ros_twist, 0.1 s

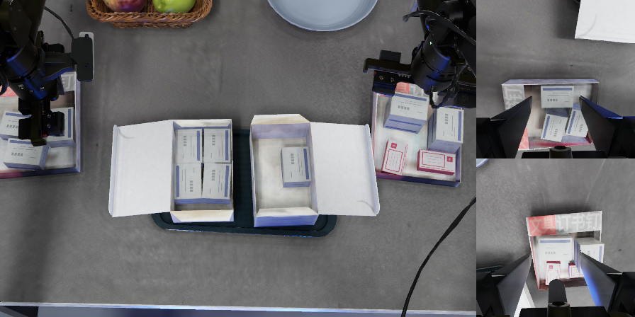R 412 -260 83, 12 -3 -99, -19 -98 1, 65. L 394 255 60, 0 -10 -100, -99 -11 2, 65. Camera 2 -6 858, 37 0 -93, 1 -100 0

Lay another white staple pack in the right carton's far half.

right_twist: {linear: {x: 0.000, y: 0.000, z: 0.000}, angular: {x: 0.00, y: 0.00, z: 0.00}}
right_gripper: {position: 0.066}
left_twist: {linear: {x: -0.002, y: -0.004, z: 0.002}, angular: {x: 0.00, y: 0.00, z: 0.00}}
left_gripper: {position: 0.066}
